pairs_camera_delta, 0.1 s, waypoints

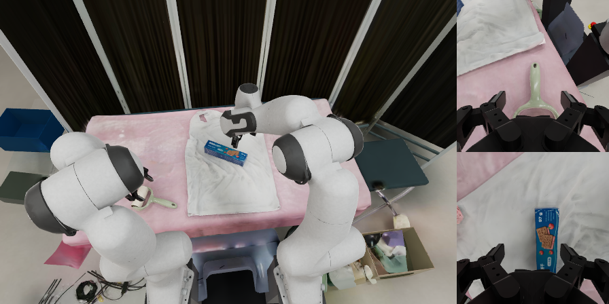R 51 -58 1248, -7 54 84, -44 74 -51, 85. L -345 160 1124, 54 56 63, -23 82 -53, 85. Camera 1142, -1 -56 -83

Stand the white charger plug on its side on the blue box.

R: position x=+90 y=+5 z=+7 rotation rx=+3.7 ry=-2.4 rz=+4.2 grip=+1 | L: position x=+2 y=+0 z=-28 rotation rx=-1.0 ry=+0.3 rz=-0.7
